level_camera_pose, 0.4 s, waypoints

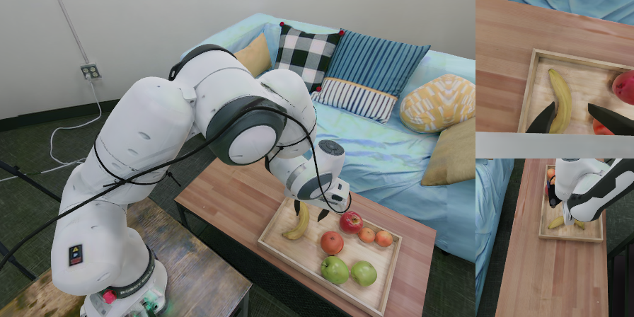R 249 814 487, 1 100 -1, 92 -2 -40, 67. Camera 875, -1 73 69, 100 1 0
R562704372501600499592498460067

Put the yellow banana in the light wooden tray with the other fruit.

R559683371500600500592500460079
